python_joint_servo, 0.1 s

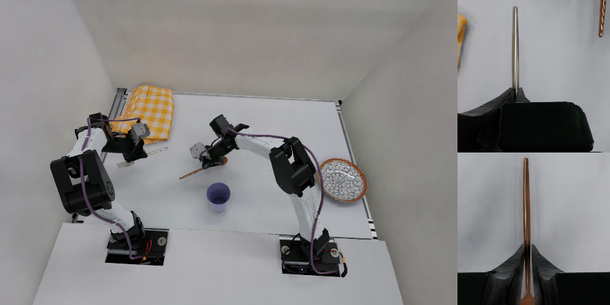R joints 42 127 96 -37 -46 -71, 293 100 53, -30 71 -64, 86 49 14, 7. L joints 24 90 60 -51 47 76, 307 333 102, 40 -61 -68, -84 -55 1, 7. Camera -174 -11 914, 53 1 -85, 6 -100 2
right.servo_j([0.738, 2.210, 1.677, -0.649, -0.802, -1.248])
right.gripper.move(0.007)
left.servo_j([0.417, 1.570, 1.053, -0.882, 0.814, 1.334])
left.gripper.move(0.007)

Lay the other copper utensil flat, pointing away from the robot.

right.servo_j([0.752, 2.144, 1.599, -0.438, -0.714, -1.029])
right.gripper.move(0.000)
left.servo_j([0.522, 1.510, 1.029, -0.978, 0.830, 1.411])
left.gripper.move(0.000)
